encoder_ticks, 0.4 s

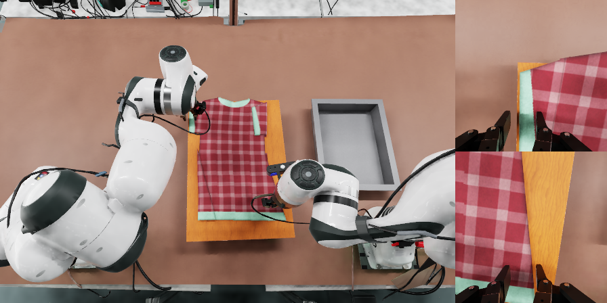R joints 69 -11 11 -158 5 148 66, 65 -142 120, -1 0 -100, 19 -98 -1, 36. L joints 61 -50 -100 -126 -59 119 -8, 393 174 116, 0 1 -100, 6 -100 -1, 36. Camera -89 22 1038, 35 1 -94, 0 -100 -1
2838,1926,2175,247,2102,3736,2798,36,2746,1483,911,611,1382,3406,1955,36

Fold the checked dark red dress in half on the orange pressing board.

2838,1927,2174,242,2103,3743,2796,36,2746,1483,911,611,1382,3404,1955,35
